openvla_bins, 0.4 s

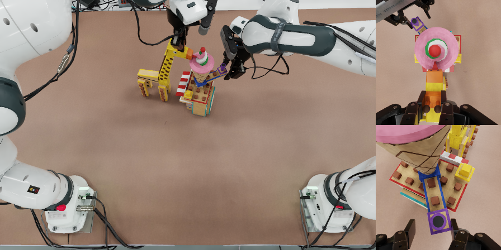R 149 -213 955, -38 43 82, -21 -90 38, 57. L -20 -264 784, 1 35 94, -27 90 -34, 26. Camera 1038, -1 -35 -94

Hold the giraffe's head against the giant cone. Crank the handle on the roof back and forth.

130 148 120 133 144 173 159 128 128 128 128 128 128 0
